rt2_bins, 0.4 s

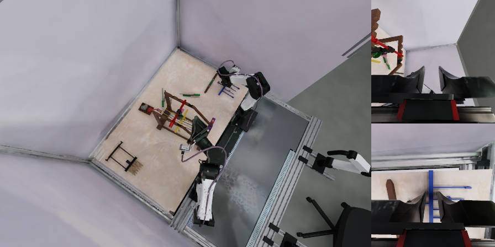R 224 -491 20, -4 -65 -76, -100 5 0, 32. L 224 63 488, 94 -33 8, -13 -12 98, 38. Camera 128 300 1298, 15 -24 -96, -84 -54 1

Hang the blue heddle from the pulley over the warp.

0 128 128 128 128 128 128 165 128 128 128 128 128 128 146
